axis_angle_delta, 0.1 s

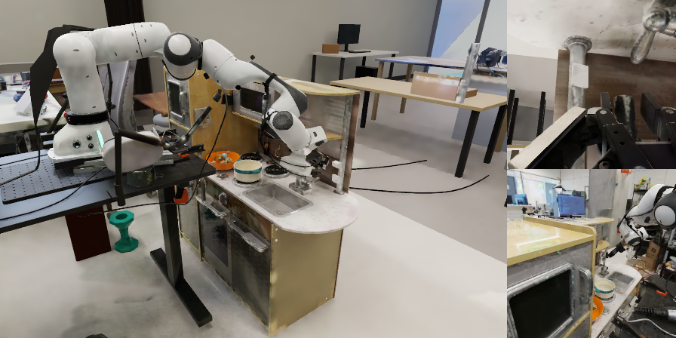R 738 -392 198, 69 18 -70, -25 97 -1, 34. Camera -154 -1280 718, 50 77 -40, 84 -55 0

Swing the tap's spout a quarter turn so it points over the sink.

position: 0.0 0.1 0.1; rotation: 0.84 -0.53 0.09 0.4; gripper: 0.0
